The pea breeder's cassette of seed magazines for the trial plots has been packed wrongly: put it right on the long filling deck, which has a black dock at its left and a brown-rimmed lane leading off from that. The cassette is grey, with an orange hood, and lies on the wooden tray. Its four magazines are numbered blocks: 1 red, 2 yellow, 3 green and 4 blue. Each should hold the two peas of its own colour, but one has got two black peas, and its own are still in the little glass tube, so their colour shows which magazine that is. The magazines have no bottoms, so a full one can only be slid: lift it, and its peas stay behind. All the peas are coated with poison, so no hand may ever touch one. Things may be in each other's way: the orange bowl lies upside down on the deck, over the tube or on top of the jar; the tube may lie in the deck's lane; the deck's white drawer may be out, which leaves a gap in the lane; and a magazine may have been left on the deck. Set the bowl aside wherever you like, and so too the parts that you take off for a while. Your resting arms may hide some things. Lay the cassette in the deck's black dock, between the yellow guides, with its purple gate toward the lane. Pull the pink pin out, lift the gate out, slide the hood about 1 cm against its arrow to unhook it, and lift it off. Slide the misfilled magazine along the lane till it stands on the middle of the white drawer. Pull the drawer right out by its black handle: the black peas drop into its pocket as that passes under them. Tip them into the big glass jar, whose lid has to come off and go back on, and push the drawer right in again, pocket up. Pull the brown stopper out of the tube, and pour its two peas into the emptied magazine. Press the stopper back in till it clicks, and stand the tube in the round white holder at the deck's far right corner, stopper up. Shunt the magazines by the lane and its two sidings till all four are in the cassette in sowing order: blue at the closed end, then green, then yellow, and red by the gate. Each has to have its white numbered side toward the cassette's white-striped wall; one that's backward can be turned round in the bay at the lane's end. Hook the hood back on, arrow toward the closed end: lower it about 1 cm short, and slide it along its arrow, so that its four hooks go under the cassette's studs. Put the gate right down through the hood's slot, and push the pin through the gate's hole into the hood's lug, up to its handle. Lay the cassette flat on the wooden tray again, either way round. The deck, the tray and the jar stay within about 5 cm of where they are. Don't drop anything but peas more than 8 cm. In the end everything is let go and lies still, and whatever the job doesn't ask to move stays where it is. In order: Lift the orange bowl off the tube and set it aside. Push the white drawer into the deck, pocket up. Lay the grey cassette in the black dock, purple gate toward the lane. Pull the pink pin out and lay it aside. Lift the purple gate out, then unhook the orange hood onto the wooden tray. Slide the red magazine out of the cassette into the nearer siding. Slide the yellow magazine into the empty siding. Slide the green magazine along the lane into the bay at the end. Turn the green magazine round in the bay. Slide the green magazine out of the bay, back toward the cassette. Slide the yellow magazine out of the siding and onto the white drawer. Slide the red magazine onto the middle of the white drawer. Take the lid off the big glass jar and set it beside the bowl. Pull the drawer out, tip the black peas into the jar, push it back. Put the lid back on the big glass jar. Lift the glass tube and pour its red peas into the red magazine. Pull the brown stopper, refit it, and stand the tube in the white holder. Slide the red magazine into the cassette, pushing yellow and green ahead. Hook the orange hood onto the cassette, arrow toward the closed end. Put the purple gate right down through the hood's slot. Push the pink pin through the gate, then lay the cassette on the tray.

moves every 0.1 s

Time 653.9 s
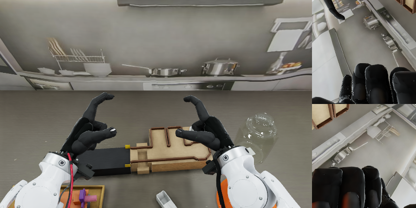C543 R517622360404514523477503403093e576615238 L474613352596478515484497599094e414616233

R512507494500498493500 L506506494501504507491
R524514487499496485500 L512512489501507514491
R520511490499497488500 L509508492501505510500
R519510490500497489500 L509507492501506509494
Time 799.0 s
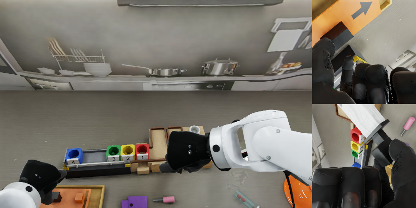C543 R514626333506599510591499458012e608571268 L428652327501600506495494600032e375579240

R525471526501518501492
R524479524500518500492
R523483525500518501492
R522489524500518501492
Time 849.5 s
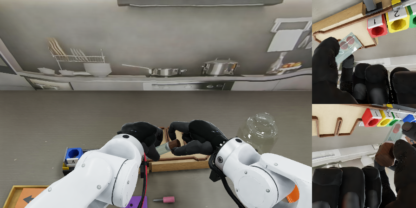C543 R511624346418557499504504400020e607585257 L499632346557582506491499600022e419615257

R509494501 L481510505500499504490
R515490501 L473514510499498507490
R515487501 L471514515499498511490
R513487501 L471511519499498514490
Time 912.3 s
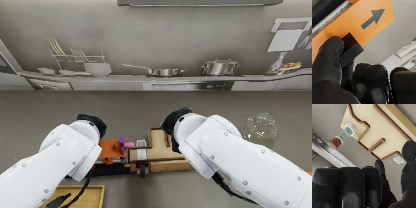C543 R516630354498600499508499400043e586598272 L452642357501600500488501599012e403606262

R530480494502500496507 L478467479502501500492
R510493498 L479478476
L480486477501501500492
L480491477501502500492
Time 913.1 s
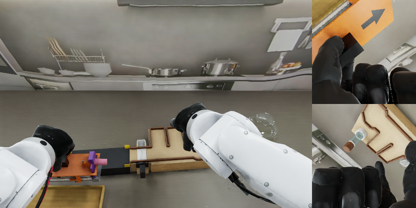C543 R521627353500600500509500400047e591595270 L436635337502600501492499600012e383593244

L479511476500501501492
L483518480500502501492
L485523484
L486525485
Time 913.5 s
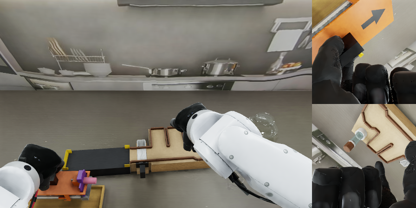C543 R521627353500600500509500400047e591595269 L430643329502600501495499600012e378585235

L491515492
L493512495
L495512497
L494514496
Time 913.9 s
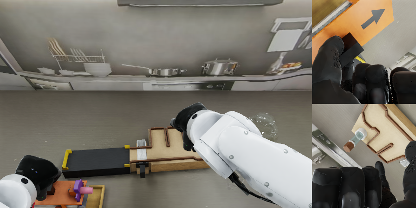C543 R521627353500600500509500400047e591595269 L427649327501600500494500600012e377584233

L496510497501501500492
L496508498
L496507499
L496505500
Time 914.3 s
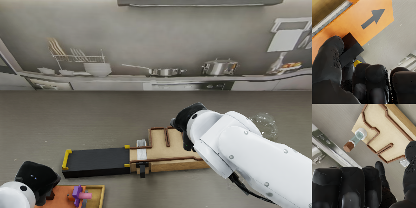C543 R521627353500600500509500400047e591595269 L426653325502600501495500600012e377584232

L497505499
L497505499
L498505500
L499501501
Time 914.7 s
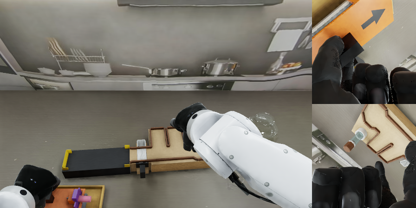C543 R521627353500600500509500400047e591595269 L426655324502600500495500600012e377584231

hold
L499498502
L499498502
L499498502
L499498502
L499498502
L499498502
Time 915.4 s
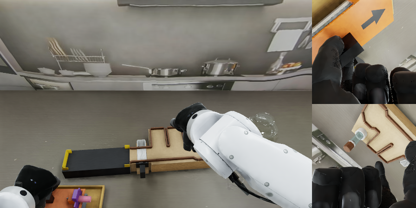C543 R521627353500600500509500400047e591595269 L426655324502600501495499600012e377584231

L499498501
L500499501
hold
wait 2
L501503500
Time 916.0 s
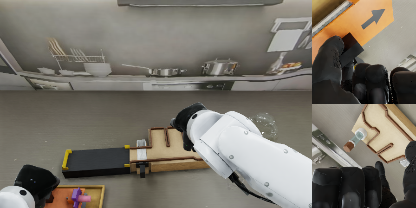C543 R521627353500600500509500400047e591595269 L426655325501600501495499600012e378585231

L500505501499500500492
L500504500
L500504500
L501507500499500500492
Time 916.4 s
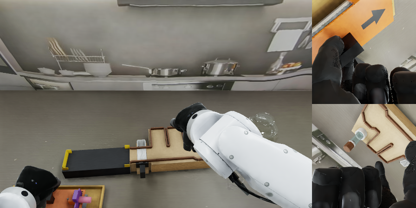C543 R521627353500600500509500400047e591595269 L426657325501600500495500600012e378586231

L500505501
L500504501499500500492
L500506500
L501505500
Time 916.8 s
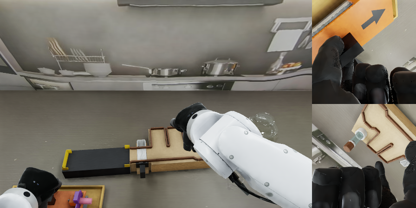C543 R521627353500600500509500400047e591595269 L426659325501600499495501600012e379587231

L501505500499500500492
L500506501498500501492
L500505500
L500503499
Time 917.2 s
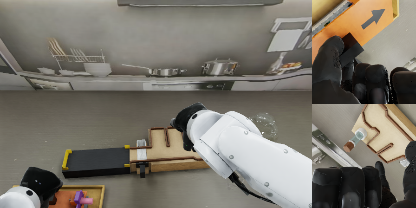C543 R521627353500600500509500400047e591595269 L426660326501600499495501600012e380588232

L500503497
L500503497
L500503497
L500503497
L500503497
L500503498
L500500500500500500492
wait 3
L498500500500500500514
L497499500500500500510
L496499500500500500514
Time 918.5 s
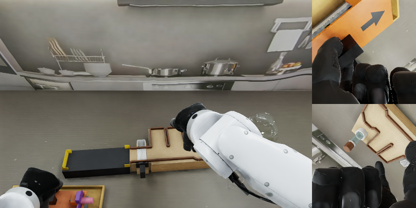C543 R521627353500600500509500400047e591595269 L425660325501600498495502600018e379588232

L496498501500500500509
L497497501500500500512
L497497501501500500509
L499479502500500500505
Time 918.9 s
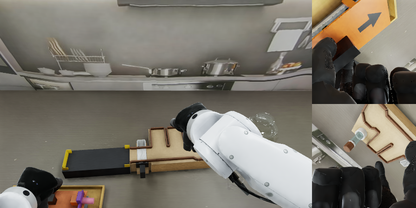C543 R521627353500600500509500400047e591595269 L424659325501600497495503600030e378586232

L500462502
L503453510498505501510
L505456512494508501509
L506455518493509501513
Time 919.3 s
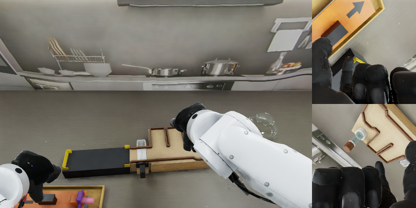C543 R521627353500600500509500400047e591595269 L426644326499599487502513599040e375579237

L506457520492510501511
L506457520492510501514
L505457521493509501511
L503473516497504500505
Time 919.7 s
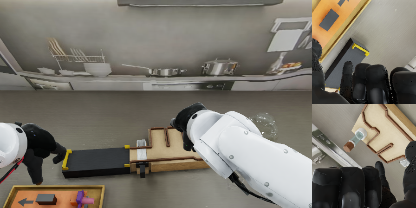C543 R521627353500600500509500400047e591595269 L428629332495596474515526595056e376581245

L501488510
L501498502
hold
hold
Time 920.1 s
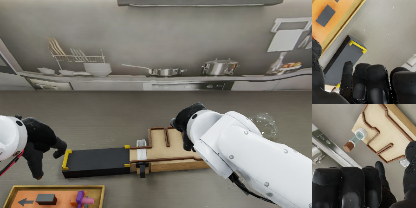C543 R521627353500600500509500400047e591595269 L428628333496596474515526595056e377581247

hold
hold
hold
hold
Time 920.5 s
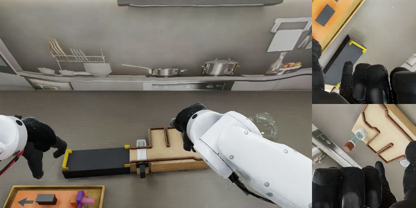C543 R521627353500600500509500400047e591595269 L428628333496597474515526595056e377581247

hold
hold
hold
hold
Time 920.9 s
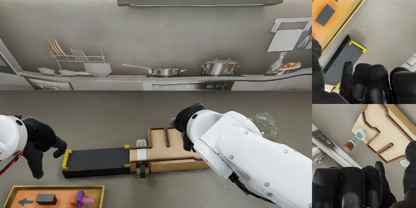C543 R521627353500600500509500400047e591595269 L428628333496597474515526595056e377581247

hold
hold
hold
hold
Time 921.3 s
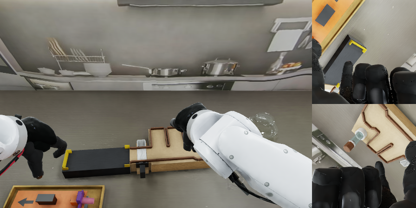C543 R521627353500600500509500400047e591595269 L428628333496597474515526595056e377581247

done
